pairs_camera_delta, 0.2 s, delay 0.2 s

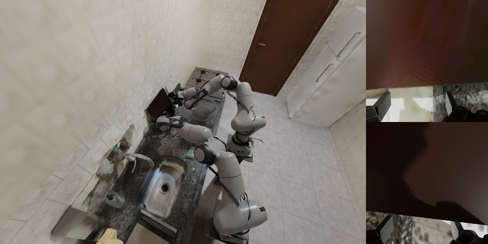R -149 -234 1511, -81 15 57, -51 -67 -54, 83. L -271 26 1291, -75 10 65, 53 67 52, 80. Camera 1150, 1 -64 -77

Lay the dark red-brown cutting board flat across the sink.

R: position x=-3 y=+0 z=+3 rotation rx=-0.8 ry=+0.8 rz=-0.3 grip=-1 | L: position x=-5 y=-2 z=+11 rotation rx=-0.3 ry=-0.6 rz=+1.1 grip=+1
